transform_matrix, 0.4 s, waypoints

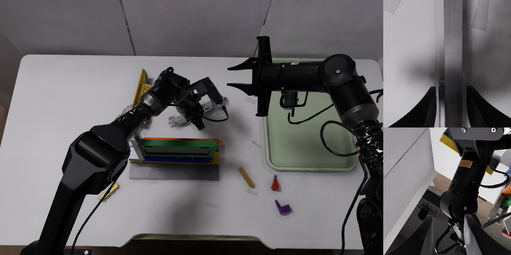R 407 -93 297, 31 76 -56, -85 -4 -53, 27. L 443 -5 32, 14 -23 -96, -87 -50 -1, 27. Camera 32 2 929, 37 0 -93, 2 -100 1
right matrix: 0.425 -0.849 0.314 0.407 -0.645 -0.041 0.763 -0.093 -0.636 -0.526 -0.565 0.297; gripper: 0.027
left matrix: 0.479 -0.867 0.140 0.443 -0.837 -0.499 -0.226 -0.005 0.266 -0.008 -0.964 0.032; gripper: 0.027

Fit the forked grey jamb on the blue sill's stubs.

right matrix: 0.425 -0.849 0.312 0.407 -0.645 -0.042 0.763 -0.093 -0.635 -0.526 -0.566 0.297; gripper: 0.028
left matrix: 0.481 -0.867 0.130 0.441 -0.838 -0.498 -0.223 -0.004 0.258 -0.001 -0.966 0.033; gripper: 0.026
